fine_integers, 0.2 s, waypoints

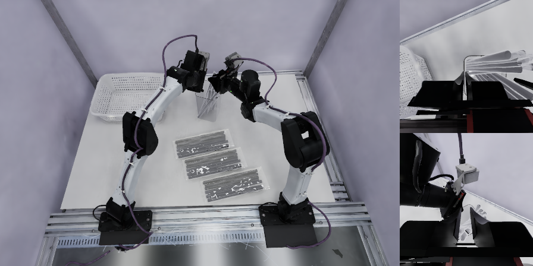R 498 -54 252, 77 64 0, 64 -76 -9, 21. L 526 5 167, 65 -26 -71, -37 -93 0, 2. Camera -186 -9 937, 52 2 -85, -3 -100 -4
49789,-5416,25233,-18111,-5708,-17613,2107,52595,543,16705,27340,-5200,11225,246

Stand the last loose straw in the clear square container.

49180,-5987,26893,-18032,-5730,-17698,2630,52535,598,16533,27330,-5322,11165,3976
